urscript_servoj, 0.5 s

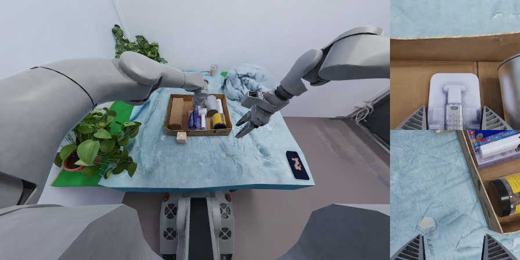R joints 63 -82 -120 -138 48 -59 42, 391 -201 185, 7 29 -95, 97 -26 -1, 70. L joints -34 -2 127 -46 -150 15 38, 728 -13 48, 54 -1 -84, -1 -100 1, 64. Base. Head 0 54. Camera 51 26 647, 59 -1 -81, 0 -100 1
servoj([1.1053, -1.4388, -2.0875, -2.4032, 0.8351, -1.0259, 0.7275]) # right
rq_move(107) # right
servoj([-0.5971, -0.0368, 2.2136, -0.8001, -2.6133, 0.2594, 0.6582]) # left
rq_move(119) # left
set_base([0.000, 0.000, 0.0000])
set_head([0.0000, 0.9479])

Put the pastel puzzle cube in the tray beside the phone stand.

rq_move(106) # right
rq_move(97) # left
set_base([0.000, 0.000, 0.0002])
